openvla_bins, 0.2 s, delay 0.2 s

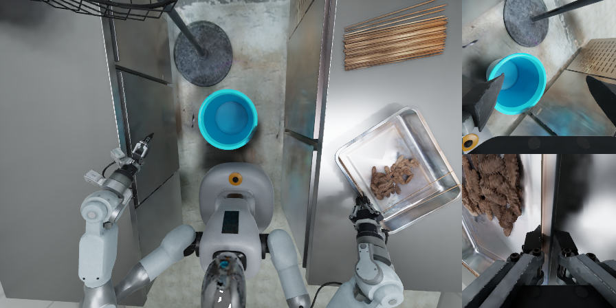R 482 149 694, 35 -61 71, -65 38 65, 12. L -320 -55 755, 26 -72 64, 45 -50 -74, 91. Camera 1502, -7 22 -97

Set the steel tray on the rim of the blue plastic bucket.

127 131 115 128 128 128 0 128 128 128 128 128 128 255
